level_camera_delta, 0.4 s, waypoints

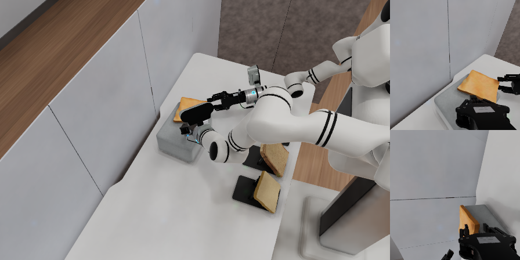R 61 913 780, -97 20 -12, 19 98 2, 41. L -28 861 647, -32 61 72, 92 0 40, 2. Camera 1021, 0 81 58, 100 0 0

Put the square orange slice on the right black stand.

R480496497500498501482 L499500500499500500499
